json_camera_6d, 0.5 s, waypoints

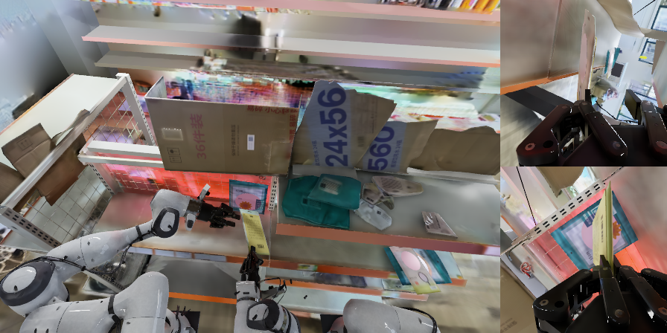R 8 350 980, 6 -60 79, -58 63 52, 8. L -64 234 1006, 89 33 31, 45 -72 -53, 48. Camera 1138, 3 -65 -76
{"right": {"position": [0.008, 0.350, 0.980], "rotation": [0.810, 0.493, 0.317, -0.583, 0.626, 0.518], "gripper": 0.008}, "left": {"position": [-0.064, 0.234, 1.006], "rotation": [-0.045, -0.608, 0.793, 0.449, -0.721, -0.527], "gripper": 0.048}}

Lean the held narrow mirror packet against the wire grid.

{"right": {"position": [0.002, 0.316, 0.978], "rotation": [0.724, 0.585, 0.366, -0.689, 0.579, 0.436], "gripper": 0.000}, "left": {"position": [-0.084, 0.249, 0.986], "rotation": [0.068, -0.602, 0.796, 0.498, -0.670, -0.550], "gripper": 0.054}}
